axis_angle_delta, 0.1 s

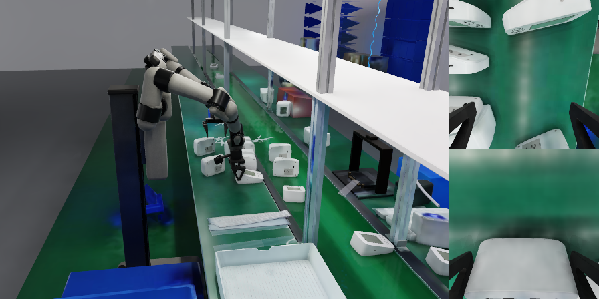R 368 38 30, 7 -1 -100, 0 100 -1, 90. L 287 241 172, 1 -20 -98, -100 -4 0, 90. Camera 73 -1745 820, 12 93 -34, 99 -13 0

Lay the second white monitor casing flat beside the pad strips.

right position: 0.3 -0.1 -0.1; rotation: 0.00 0.14 0.99 0.5; gripper: 8.1
left position: 0.0 0.0 0.0; gripper: 9.0
